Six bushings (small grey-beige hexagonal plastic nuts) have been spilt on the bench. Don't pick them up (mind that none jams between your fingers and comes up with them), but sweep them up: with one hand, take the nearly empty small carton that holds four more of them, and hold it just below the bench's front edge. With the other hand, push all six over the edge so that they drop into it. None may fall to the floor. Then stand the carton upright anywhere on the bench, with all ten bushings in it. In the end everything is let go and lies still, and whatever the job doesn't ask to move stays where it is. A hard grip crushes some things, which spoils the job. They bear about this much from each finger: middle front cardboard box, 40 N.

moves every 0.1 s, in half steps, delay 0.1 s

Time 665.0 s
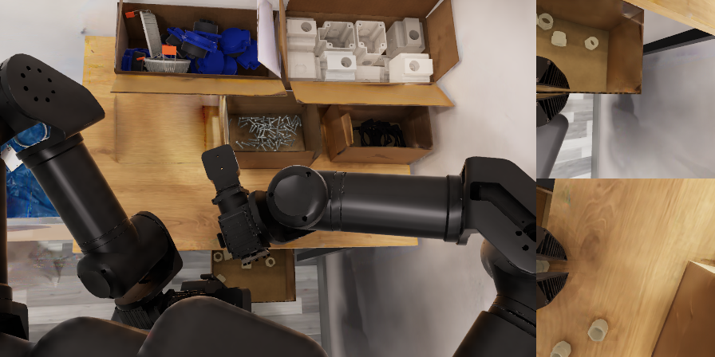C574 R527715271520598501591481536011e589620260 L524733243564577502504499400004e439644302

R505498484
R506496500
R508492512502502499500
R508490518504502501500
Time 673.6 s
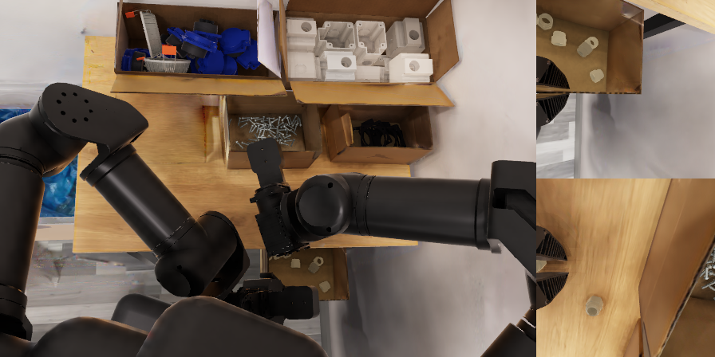C574 R552715281540590516586457528011e590607256 L550733244564577502504499400004e452657298

R505502471492498496500
R505500471494496496500
R505498471494496496500
R506500466492498496500 Le492514494
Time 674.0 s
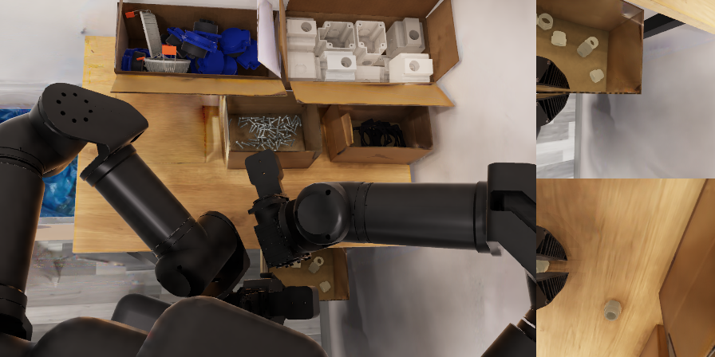C574 R553715276542590513584456532011e590606256 L550733244564577502504499400004e452658298

R506500468492498496500 Le492514494
R505500471494498496500
R506494494499500498500 L504500501
R507490515504502501500e496480495 L509500501
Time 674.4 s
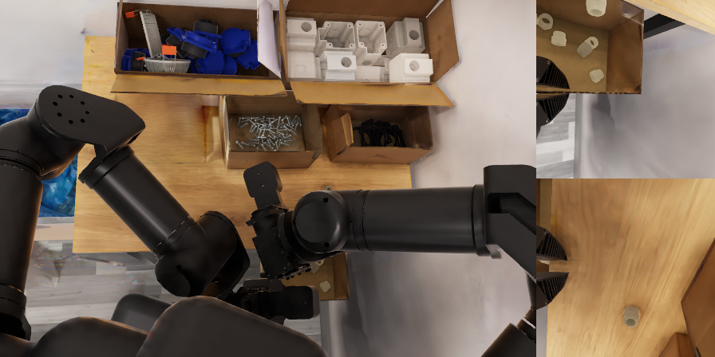C574 R554714270544589510583455534011e590606256 L550733244564577502504499400004e451659297

R508486525506504500500e496478493 L512500498
R510484528508504499500 L512498498
R507486527506504500500 L512500498
R508486529506506500500 L512500498e501518491
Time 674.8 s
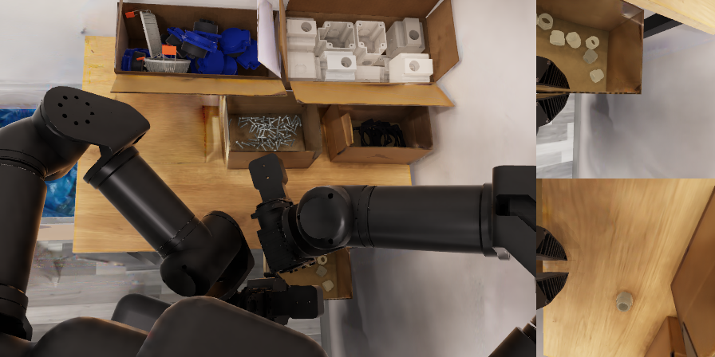C574 R555712274544589512583454531011e590603254 L552733244564577502504499400004e452659297

R507486527507504502500 L512500498e501520491
R507492527507504502500 L512500498
R508496529508502499500 L510502499
R506498530508502499500 L509500497
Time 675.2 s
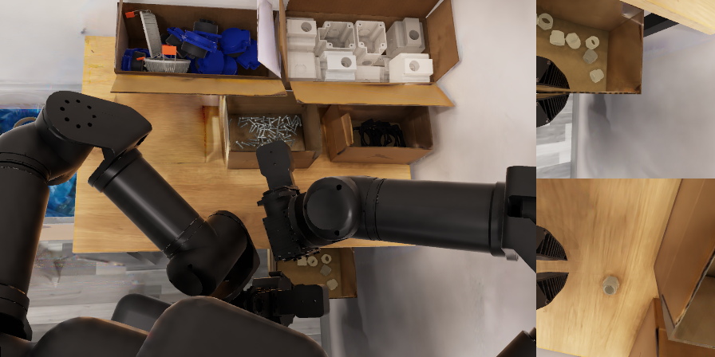C574 R557710280544588515584453526011e591602253 L554733244564576502504500400004e453661296

R508500529508504499500 L509502497
R508500531509504501500 L509500497
R508502529509502501500 L509500497e501518491
R508502529508504499500 L509500497e499520490
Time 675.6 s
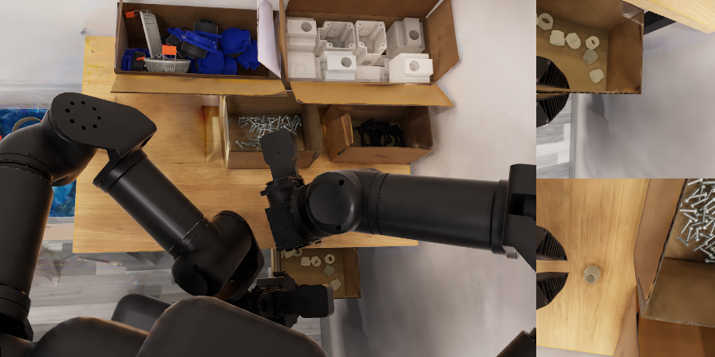C574 R558709286545587520585452522011e591602253 L556733244564577502504500400004e455661296

R507502527506504500500 L509500497
R506500517 L506502498
R506502517504500501500 L508500497
R508502525506500500500 L508500497
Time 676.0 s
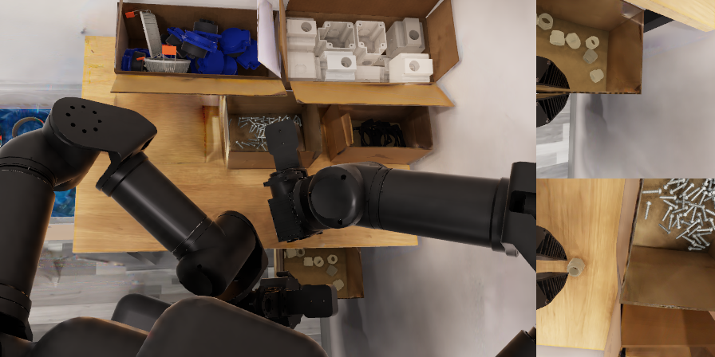C574 R559709291545586523585451519011e591602254 L557733244564577502504499400004e455663295

R510500528508502499500 L509500497
R508500529508502499500 L509502497e501518491
R508502529508502499500 L509502497e501520489
R508502529508500499500 L509500497
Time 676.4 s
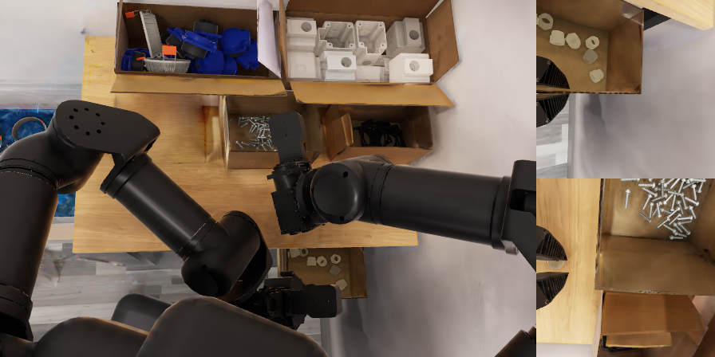C574 R560709296545585527585450515011e591603254 L559734244564577502504500400004e456664294

R507502527506500500500 L510500499
R507502527506502500500 L509500497
R504514518 L505500496
R502526506
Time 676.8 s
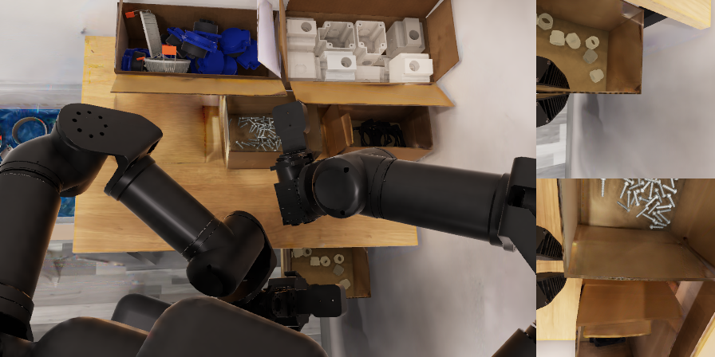C574 R562709302546583531585449512011e591603254 L561734245564576502504500400004e457666293

R499532498 Le493518492
R502522487497500499500 Le492520490
R504514475495500497500
R505508477495500497500
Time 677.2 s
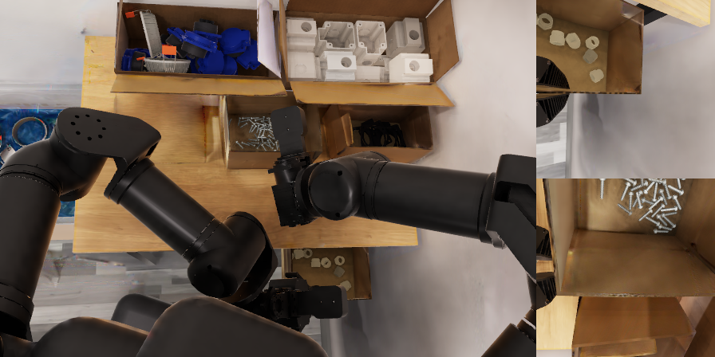C574 R562713301546583531585448513011e590606256 L561734244564577502504499400004e457667293

R506506475493502498500
R507504470493502498500
R506502466491502497500
R506502468491502497500
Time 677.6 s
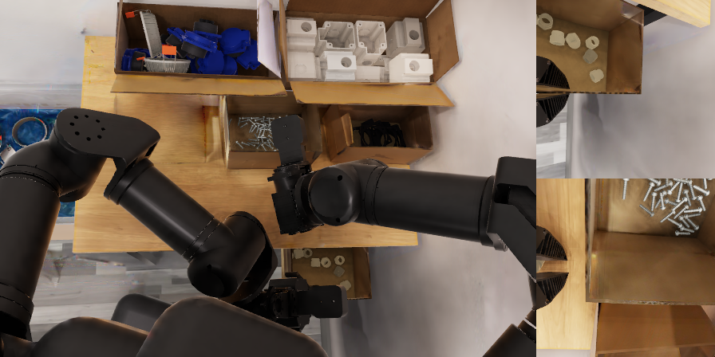C574 R563714296548584526584447514011e591606255 L561734244564577502504499400004e456668292

R505500471493500498500 Le495514491
R506502468493500498500 Le493516492
R506500475495502497500
R506500475495502497500
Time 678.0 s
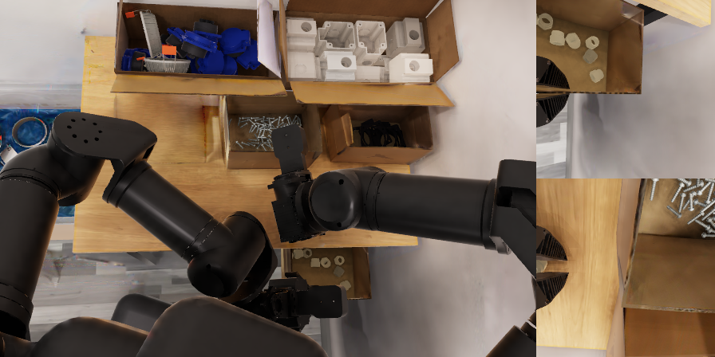C574 R564714290549584522583447516011e591606255 L561734244564577502504499400004e456669291

R506500473493502498500
R506502468492502496500e492488501
R506502468492502496500e490488501
R506502468493502498500
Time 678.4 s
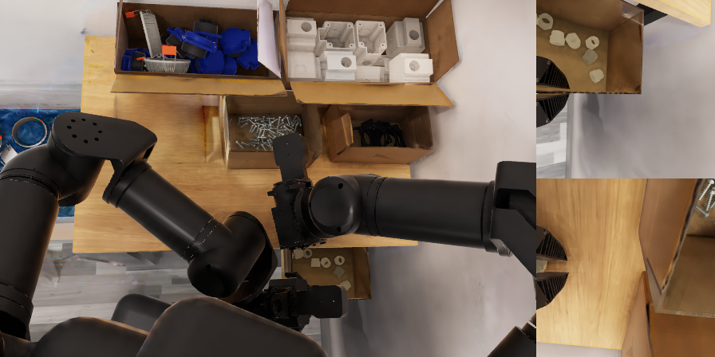C574 R565714285552584517582446517011e591605255 L561734244564577502504499400004e455669291

R507500470493504498500
R505500477495504497500 Le496512493
R505500477495502497500 Le495514491
R506500473493502498500
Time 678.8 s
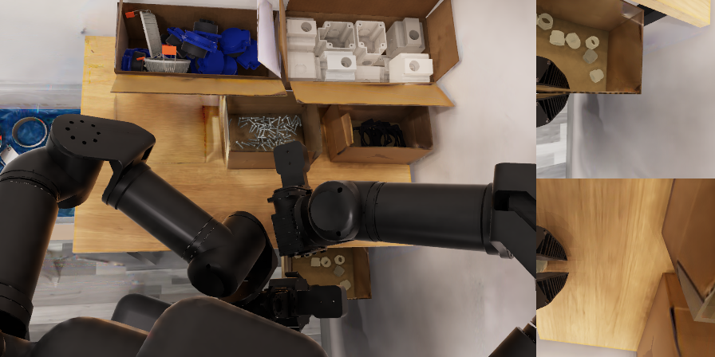C574 R566714280553584513582445518011e591604254 L561734244564577502504499400004e455670291

R506500473493502498500
R505500477495502497500
R505500477495502497500e492492501
R504500480495504497500e492490501
